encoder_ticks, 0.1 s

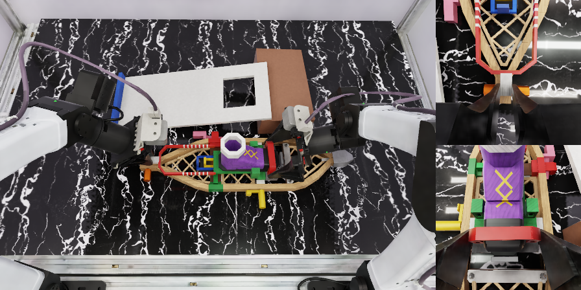R joints 2 107 56 -36 -68 -86, 297 -146 51, -2 92 -38, 100 2 -1, 82. L joints -17 95 57 -35 41 66, 287 133 65, 3 -70 -72, -100 -3 -2, 13. Camera -10 -11 724, 45 -1 -89, 0 -100 1
2074,3263,2684,1640,1269,1066,82,1857,3124,2691,1654,2518,2794,13

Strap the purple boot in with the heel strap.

2074,3263,2684,1640,1269,1066,69,1840,3148,2714,1654,2518,2775,0
